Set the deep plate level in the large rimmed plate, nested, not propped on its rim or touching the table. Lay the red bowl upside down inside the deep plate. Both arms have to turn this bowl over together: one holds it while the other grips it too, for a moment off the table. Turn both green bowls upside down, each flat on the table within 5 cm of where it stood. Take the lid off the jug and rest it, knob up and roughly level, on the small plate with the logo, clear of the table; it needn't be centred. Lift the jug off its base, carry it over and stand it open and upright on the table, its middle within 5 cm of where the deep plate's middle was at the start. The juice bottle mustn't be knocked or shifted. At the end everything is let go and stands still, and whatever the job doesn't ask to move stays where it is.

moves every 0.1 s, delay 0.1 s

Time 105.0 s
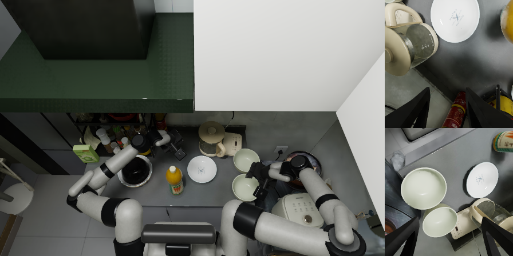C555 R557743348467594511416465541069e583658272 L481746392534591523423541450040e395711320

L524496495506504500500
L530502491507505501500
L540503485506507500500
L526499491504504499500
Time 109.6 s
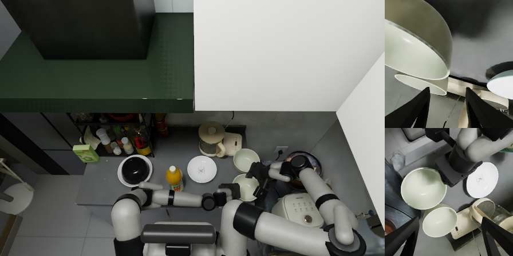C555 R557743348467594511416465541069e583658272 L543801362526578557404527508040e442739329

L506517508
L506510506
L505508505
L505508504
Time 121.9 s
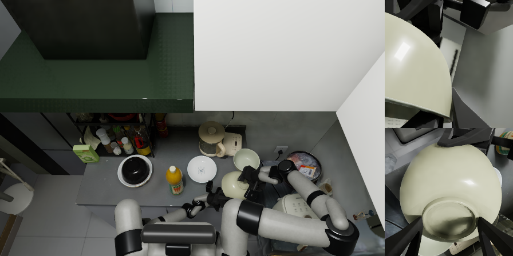C555 R551761352463592510417462540060e588669281 L542770336580442482461474412007e436763300

R501496499
R500497499
R500497500
R500497500
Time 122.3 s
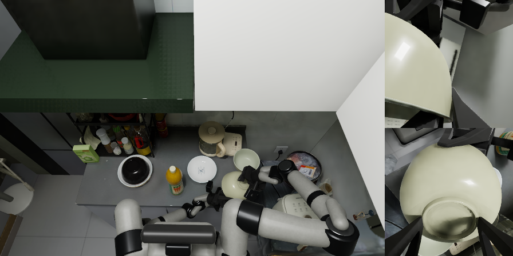C555 R551761352463592510417462540060e588669280 L542770336579442481460474412007e436763300

R499497500
R499497500
hold
hold
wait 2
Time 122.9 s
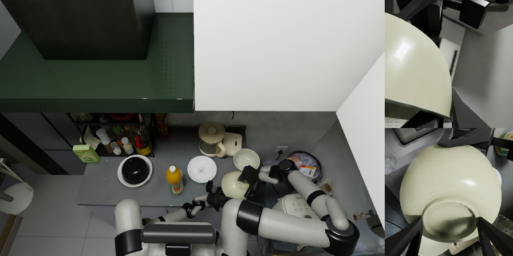C555 R551760352463592510417462540060e588669280 L542770336579442481460475412007e436763300

hold
L500501500500500500525
L500501500500500500525
R501501500500500500506 L500500500500500500519
R504502501501500499506
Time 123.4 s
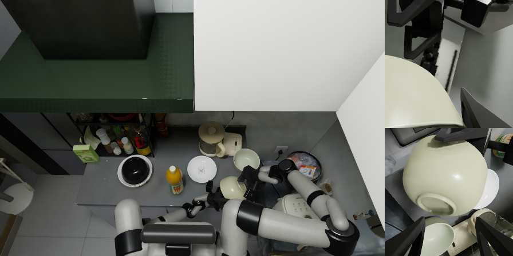C555 R550760351461592509417461540055e588669280 L542770336579442481460474412031e436763300

R504502501
R500500500500500500506
R500500500500500500506
R501500501500500500506
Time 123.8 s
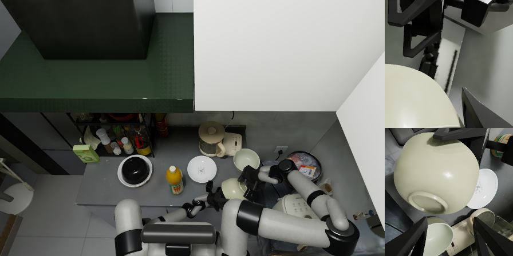C555 R549759351461591510417460540048e588669280 L542770336579442481460474412031e436763300

R501500501
hold
hold
R503497500500500499523 L500500500500500500493
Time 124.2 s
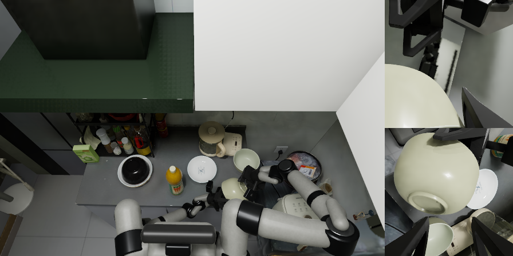C555 R549759351461591510417460540046e588668280 L542770336579442481460474412031e436763300

R505493499500500499523 L500500500500500500493
R506487499500500500513 L500500500500500500488
R508485499 L500500500500500500492
R507489501
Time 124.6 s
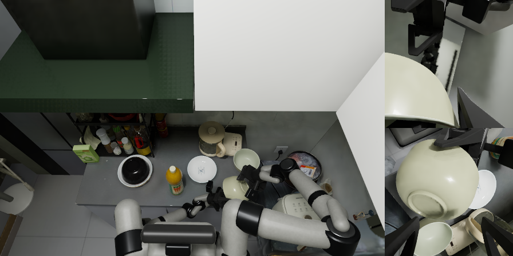C555 R551756351461591509417460539068e587667279 L542770336579442481460474412017e436763300

R506492500 L500500500500500500493
R505492499 L500500500500500500493
R505491500
R505492500
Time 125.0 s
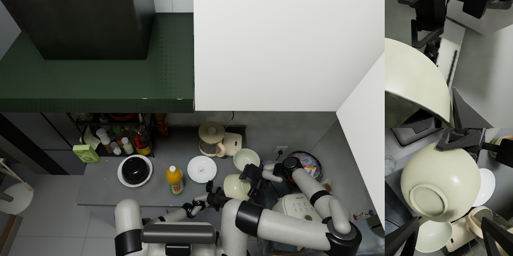C555 R552752351461591509417460539068e587665278 L542770336579442481460474412010e436763300

R504495500
R504496500 L500500500500500500490
R504494500 L500500500500500500490
R504493500 L500500500500500500495
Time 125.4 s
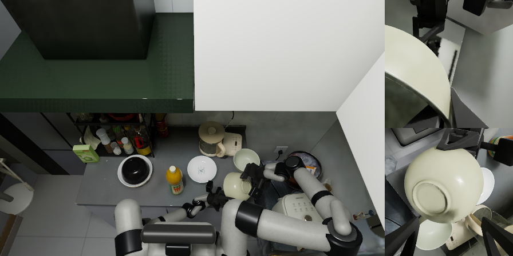C555 R553751350461591509417460539068e586664277 L542770336579442481460474412005e436763300

R504494501 L500500500500500500495
R503497500 L500500500500500500495
R503499500
R502500500
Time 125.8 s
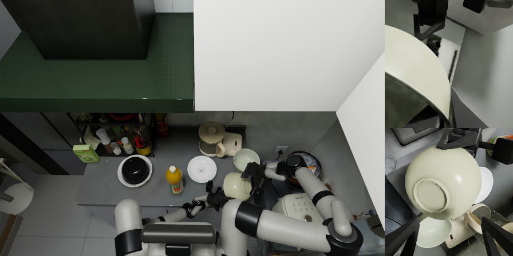C555 R554749350461592509417460539068e586663277 L542770336579442481460474412005e436763300

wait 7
R500493500500497499500
R499485500499494498500
R498478503499491498500 L498495501497501498495
R498477502499490498500 L496490501494503496495
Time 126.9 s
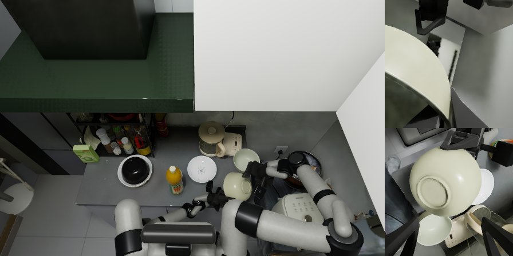C555 R555744350463593505413464534068e586663277 L542770336579442482460473412005e436763300

R496481502499491499500 L494485502491505493495
R496483502499491499500 L492479501490507490495
R497491501500495500500 L491478501488507490495
R497498501 L491479501489506491495
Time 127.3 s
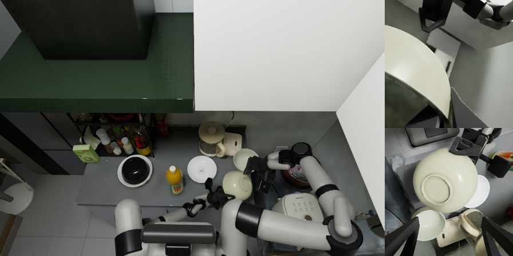C555 R554736351465594501409466525068e587664278 L540763338571431486450465420005e435763299

R497501500 L494487499493504494495
R497502499 L495489498494504495495
R498502499 L495488498493505494495
R498502499 L495487499494504494495
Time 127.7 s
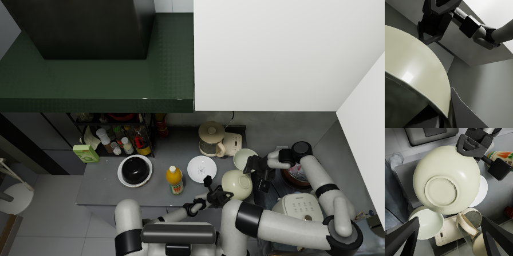C555 R554737351464593500410465525068e587664279 L538758339565424490443462427005e434763298

L496490499495503495495
L496492498496503496495
L497493497497503496495
L497492498497503496495
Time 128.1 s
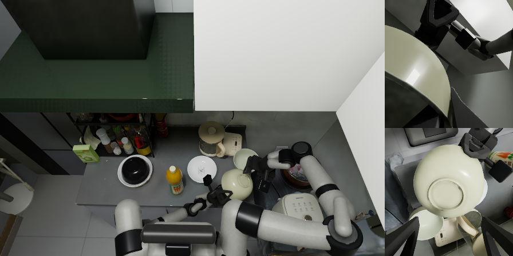C555 R554737351464593500410465525068e587664279 L537755340560420493439460432005e434763298

L497492499496503496495
L497491499497503496495
L497494497498502498495
L498497497
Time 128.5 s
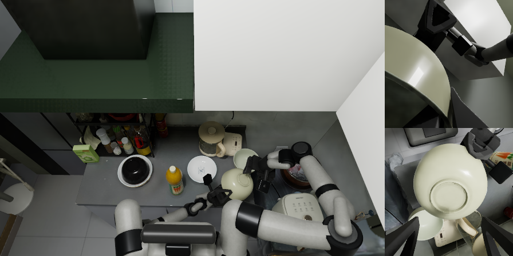C555 R554737351464593500410465525068e587664279 L536752340557418494436460434005e434763298

L499499498
hold
hold
R495509500
R492517500
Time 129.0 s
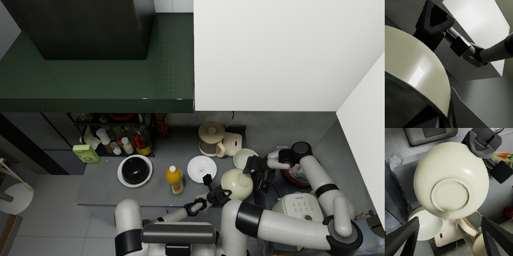C555 R554738351465594501410466525068e587664279 L536752339557418494436460435005e433763297

R492514499
R494512500
R494512501
R493512499
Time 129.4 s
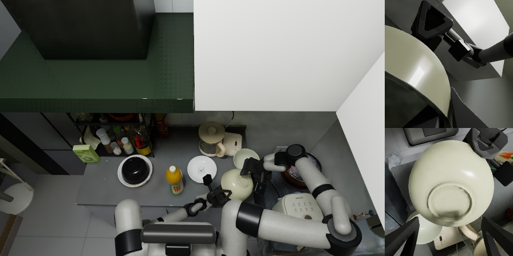C555 R551744351464593501409465525068e588666280 L535752339557418494436460435005e433763297

R494510499499500501500
R497506500
R497506500
R497507500
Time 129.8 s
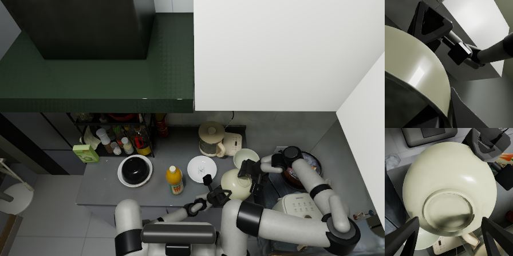C555 R550747351464593500410465525068e588668281 L535752339557418494436460435005e433763297

R496508500
R496508499
R498504499
R499501499
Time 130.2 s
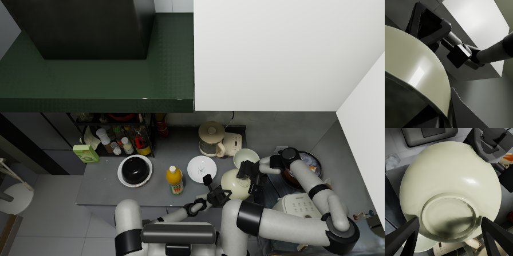C555 R549749351464593500410465525068e588669282 L535752339557418494436460435005e433763297

hold
hold
R499502499500499501500
R499503499
R499503499
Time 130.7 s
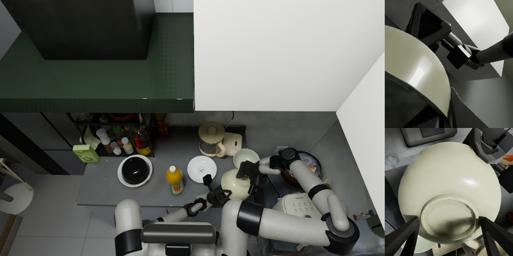C555 R549749351463593500410464524068e588669282 L535752339557418494436460435005e433763297

hold
R499501499499500501495
R499501499499500501495
R499501499499500501491
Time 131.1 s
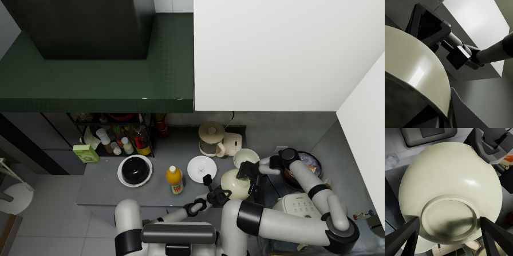C555 R549750351463593500410464524065e589669282 L535753339557418494436459435005e433763297

R499500499499500500491
R500500499499500500491
R500500500500500500491
R499500500500500501495
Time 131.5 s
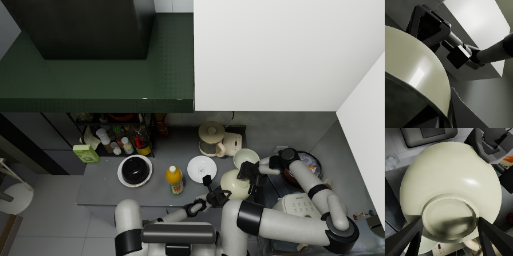C555 R549750351463593500410465524060e589669282 L535753339558418495436459435005e433763297

R500500500500500500495
R500500500500500500495
R500500500500500500506
hold
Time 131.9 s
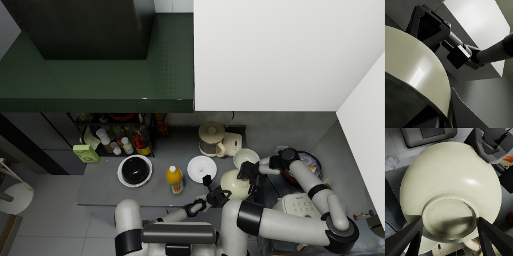C555 R549750351463593500410464524060e589669282 L535753339558418495436459435005e433763297

hold
L501499500500500499514
hold
hold
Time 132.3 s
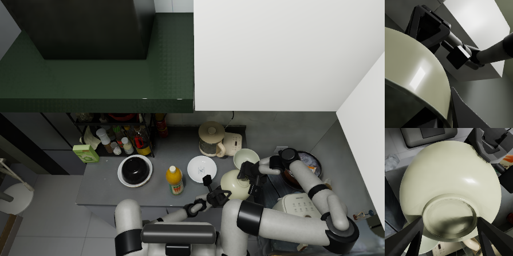C555 R549750351463593500410464524055e589669282 L536752339556418495435460435017e433763297

R501499500500500500491 L498504499500500501491
R501499500500500500495 L498504499500500501490
R500499500500500500495 L499503500500500501495
hold
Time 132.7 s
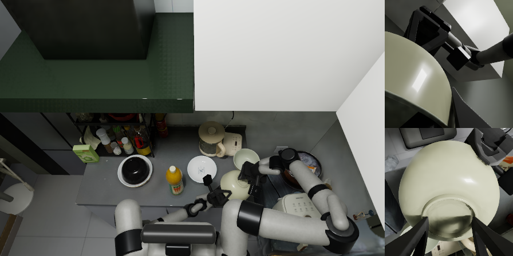C555 R548750351463593499410464524047e589669282 L535753339557418495436459435008e433763297

hold
hold
hold
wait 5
R502498500500500500524
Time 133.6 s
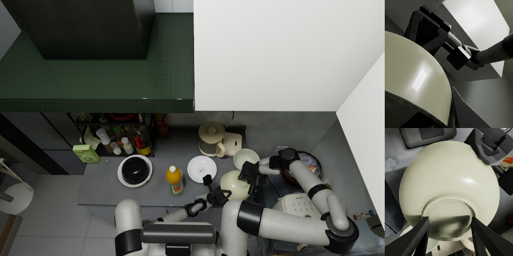C555 R548750351463593499410464524046e589669282 L535752339557418495436459435008e433763297

R502495500500500500524
R503493500500500500513 L500500500500500500492
R504492501 L500500500500500500492
R503495502502496499500 L498500501499501500494
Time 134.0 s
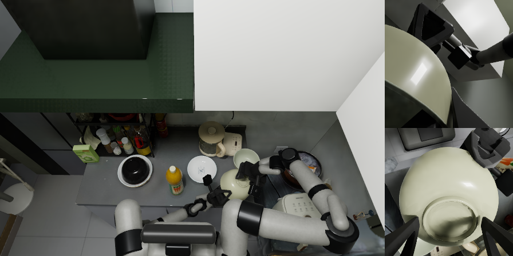C555 R548748350461592498410463524068e589670282 L535752339557418495436459435006e433763297

R500499501504491499500 L496500501498502500494
R497502502505487500500 L492500501496504500494
R492502501504485501500 L489499502496505500494
R490502501505483502500 L488499502496506500494
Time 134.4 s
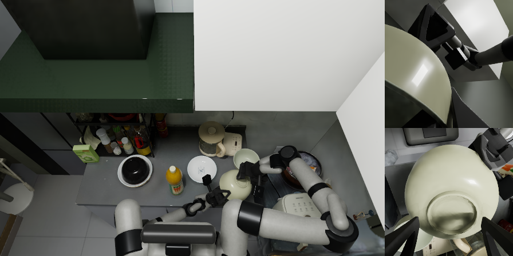C555 R548748350463593498407463508068e589671284 L533753339558419495433456440006e431762298

R490504500505482502500 L488499502495507500494
R489504499504483502500 L488499503495506500494
R489504499504484502500 L489499503496505499494
R492503499503489502500 L492498502497504499494
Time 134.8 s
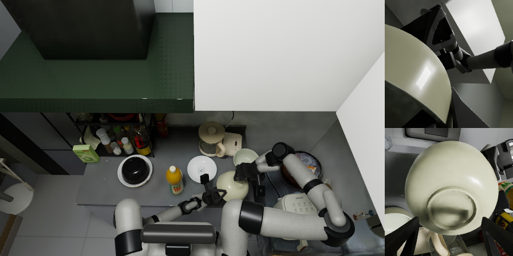C555 R545749351462592495409462482068e591676287 L529754340558418495428452450006e427761299

R493502499502491502500 L493498502497503500494
R495502499502491501500 L492498503497503500494
R494502499503490501500 L493499503497503500494
R495502498502493501500 L495498502
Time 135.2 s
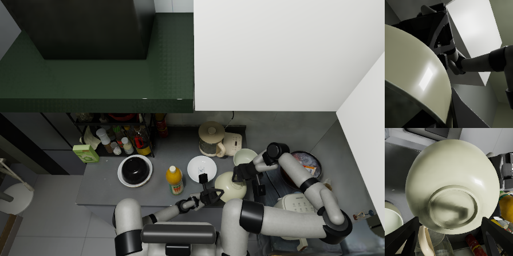C555 R543750351462592494412462471068e591678289 L527754340558419496427449455006e425760300

R495502498502492501500 L494497502499502499494
R495502499503490501500 L493497503498503499494
R495502499502493501500 L495498503
R497502498 L497498502
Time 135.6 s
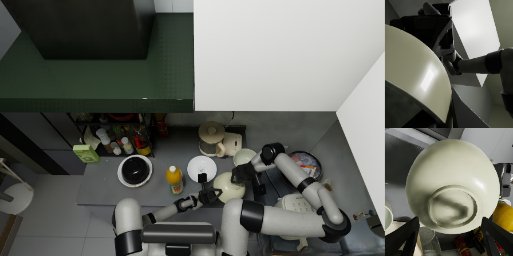C555 R542751351461592493416462461068e592680290 L525754341558419496425448458006e424759301

L498497501
L499497501
L499497501
L498497501
L499498501
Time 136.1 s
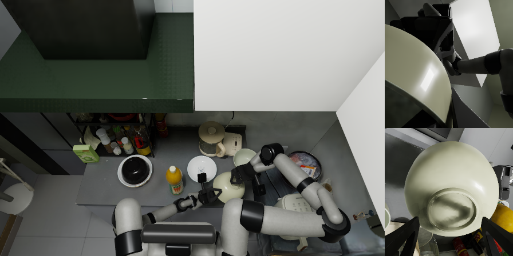C555 R541751351461592493416462461068e592680290 L525754341558419496425449458006e423759301

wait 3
R498502499
R496503498500500498500
R496503498
R495503497
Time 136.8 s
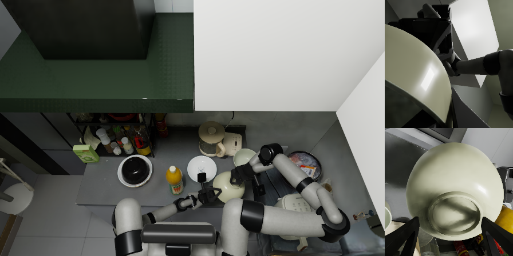C555 R540752350463593493416464460068e592681290 L525754341558418496425449458006e423759301

R497504499500500499500
R497505499
R496504499
R498503499
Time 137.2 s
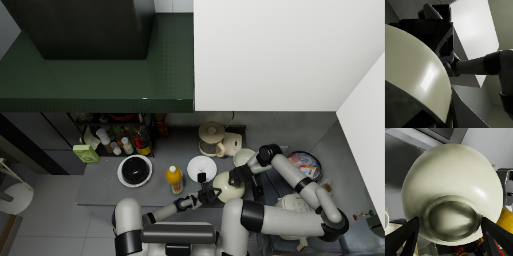C555 R540753350464593493416464460068e592682291 L525754341558419496425449458006e423759301

R499502499
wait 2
R499500499
R499498499499500500500
R499498499
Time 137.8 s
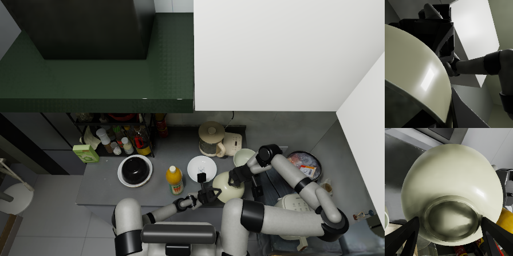C555 R539753350464593493416464460068e592682291 L525754341558419496425449458006e423759301

hold
R500499500499500501495
R500499500499500501495
R500499500500501500491
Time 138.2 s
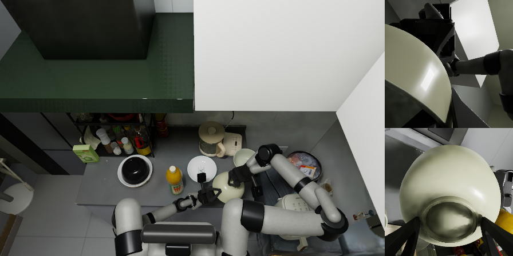C555 R539753350464593492416464460065e592683291 L525754341558419496425449458006e423759301

R500499500500500500491
R500500499499500500491
R500500500500500501491
R499500500500500501495
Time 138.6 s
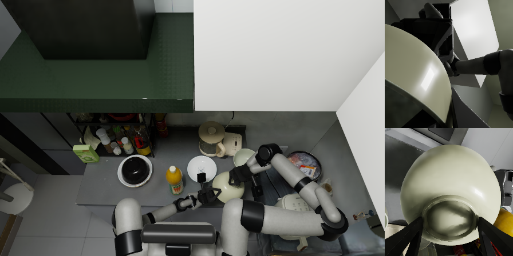C555 R539753350464593492416464460060e592683291 L525754341558418496425449458006e423759301

R500500500500500500495
R500501500500500500495
R500500500500500500506
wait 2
R501499500
R501498500
R502497500
R502496501
R502494501
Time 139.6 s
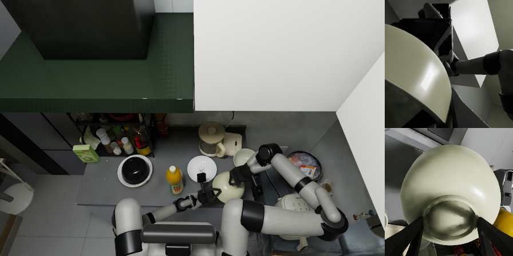C555 R539752350464593492416464460059e592682291 L525754341558418496425449458006e423759301

R502494501
R502495501
R501496501
R501496501
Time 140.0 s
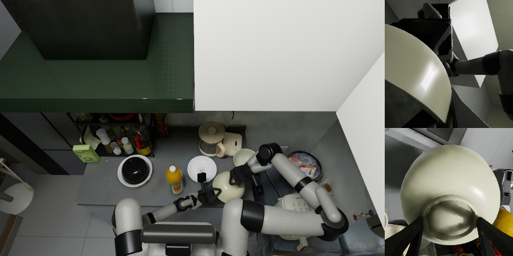C555 R539752350463593492416463460059e592682291 L525753341557418496425450458006e423759301

R501497500
R501497500
R500497500
hold
R500499501500500500506
R500500501500501500506
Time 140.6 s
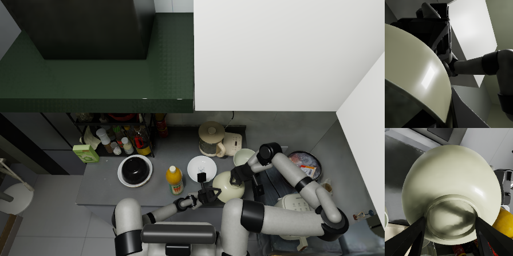C555 R540751350463593491416463460053e592682291 L525753341557418495424450458006e423759301

hold
R500500500500500500506
R500500500500500500506
R500501500500500500506
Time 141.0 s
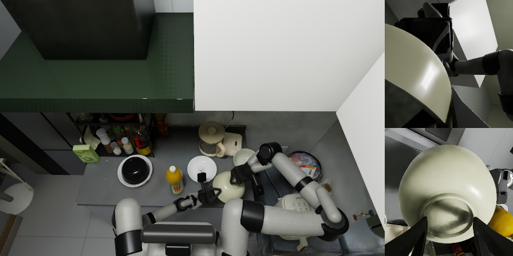C555 R539750350462592491416462460047e592682291 L525753341557418495424450458006e423759301

hold
hold
hold
hold
R501501500502501499521
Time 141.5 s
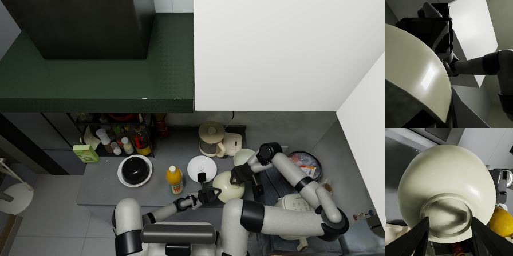C555 R539750350462592491417462460046e592681290 L525753341557418495424450458006e423759301

R502500500504502499521
R503500498504502498512
R504502498504502497500
R502505498
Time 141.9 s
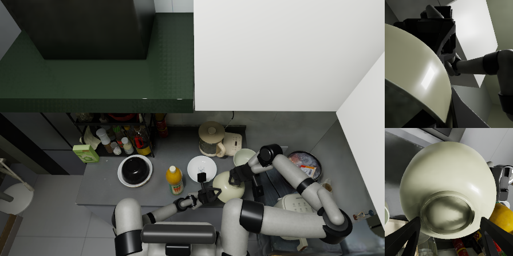C555 R539750349463593497415465460066e591678288 L525753341557418495424450458006e423759301

R501506499
R499507500
R498508500
R498506500
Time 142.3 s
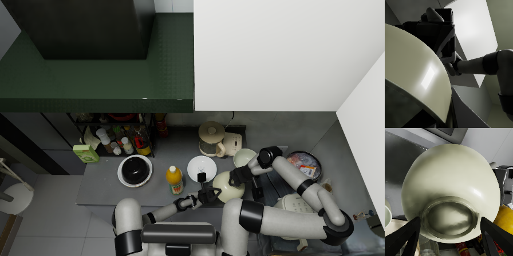C555 R540752349465594498414467461066e591677288 L525753341557418495424450458006e423759301

R498504500
R499502500
R498502500
R499502500
R499502500
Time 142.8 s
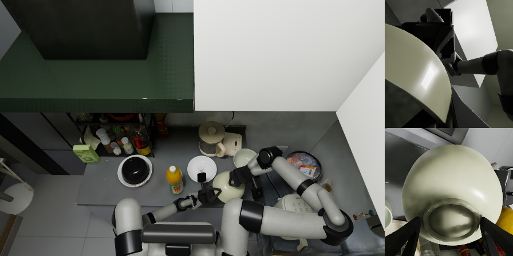C555 R540752349465594498414467461066e591677288 L525753341557418495424450458006e423759301

R499502500
hold
hold
hold
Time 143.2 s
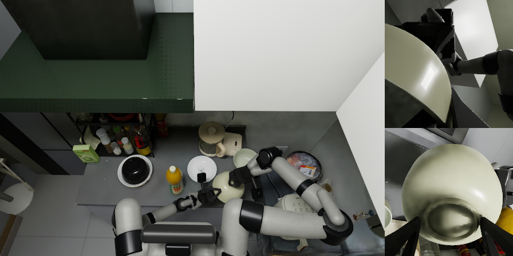C555 R539752349465594498414467461066e591677288 L525753341557418496425449458006e423759301

hold
R499501500499499500500
R499501501498499500500
R499501501497499500500
R499501502497499500500
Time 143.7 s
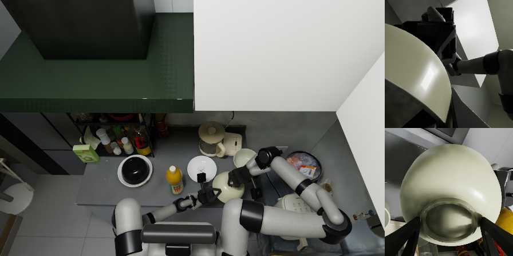C555 R539753349465594496415467460066e591679289 L525754341558419496425449458006e423759301

hold
R499499502
R499498501500500501495 L500498500
R499498501500500501495 L500498500
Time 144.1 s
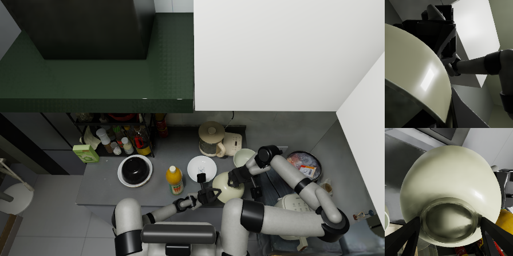C555 R539754349466594494415466460066e592682290 L525755341558419496425448458006e423759300

R500498501499500500495 L500498500
R500499501499500500495 L500498500
R499499501500500500495 L500498500
R499499500500500500495 L500498500
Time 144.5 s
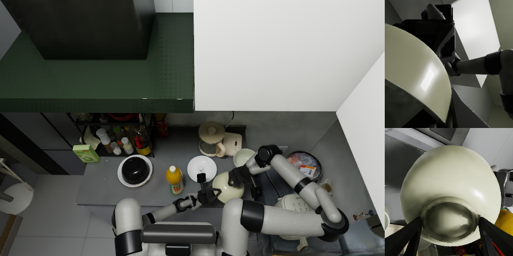C555 R539754349466594494415466460063e592682291 L525755341558419496425448458006e423759300

R500499500500500500508 L500498500
L500498500
hold
hold
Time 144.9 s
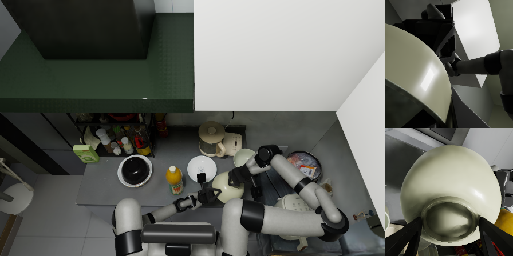C555 R539753350466594494415466460063e592682291 L525754341558419496425448458006e423759300

R501499500
R501498500
R502497500
R502496500
R502496500
R501496500
R501497499
